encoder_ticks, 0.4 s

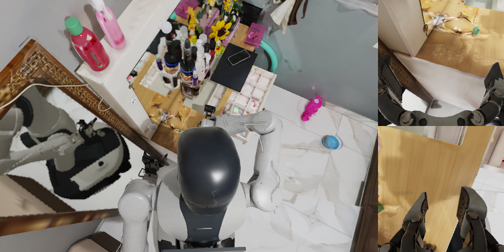R joints 13 -75 -46 -95 95 41 -25, 436 -84 187, 39 -1 -92, -24 -96 -10, 45. L joints 139 -82 -90 -114 87 -6 19, 253 239 224, 96 -15 -25, -15 -99 0, 121. Camera 29 34 1449, 30 0 -95, -3 -100 -1
2200,1195,1526,969,3130,2510,1758,45,3625,1109,1020,747,3041,1984,2269,121

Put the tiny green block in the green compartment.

2195,1099,1534,1010,3148,2532,1772,46,3625,1109,1020,747,3041,1984,2269,121
